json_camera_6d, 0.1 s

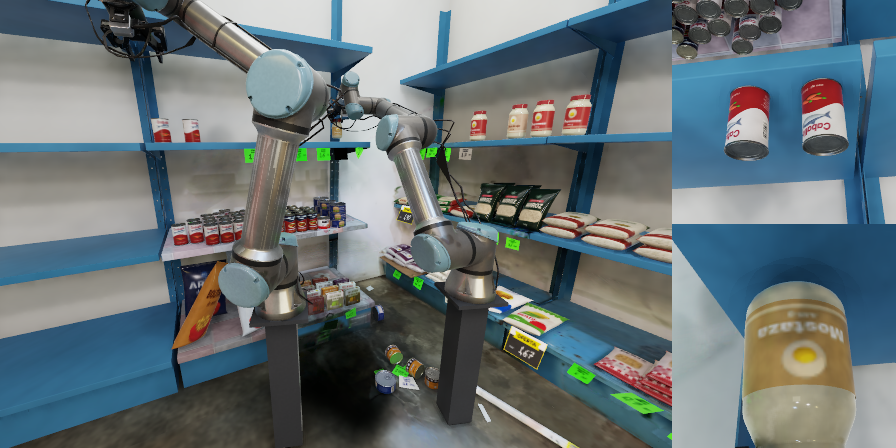R 5 -565 1530, -21 23 95, -97 7 -23, 51. L -547 -480 811, -24 30 92, -96 9 -28, 66. Camera 794, -1 -97 -26
{"right": {"position": [0.005, -0.565, 1.530], "rotation": [0.117, 0.970, -0.213, -0.972, 0.067, -0.227], "gripper": 0.051}, "left": {"position": [-0.547, -0.480, 0.811], "rotation": [0.163, 0.950, -0.266, -0.957, 0.086, -0.279], "gripper": 0.066}}

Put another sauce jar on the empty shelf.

{"right": {"position": [-0.098, -0.543, 1.480], "rotation": [0.210, 0.961, -0.181, -0.901, 0.119, -0.417], "gripper": 0.021}, "left": {"position": [-0.547, -0.480, 0.811], "rotation": [0.163, 0.950, -0.266, -0.956, 0.086, -0.279], "gripper": 0.066}}
